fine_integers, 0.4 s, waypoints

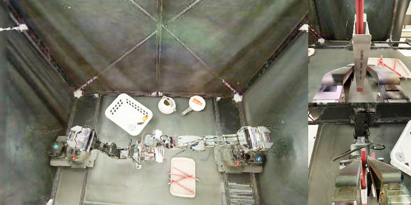R -25 64 288, -3 80 -60, 100 4 0, 5. L -22 4 129, 5 -100 -5, -100 -5 0, 16. Camera -224 2 1234, 44 1 -90, 3 -100 0
-2506,6426,28818,-16256,-16930,-8173,539,-2156,416,12936,12800,-12274,12196,1574

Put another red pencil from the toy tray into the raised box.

-2185,4746,21877,-16347,-16846,-8114,0,-2158,406,12927,12783,-12275,12200,28
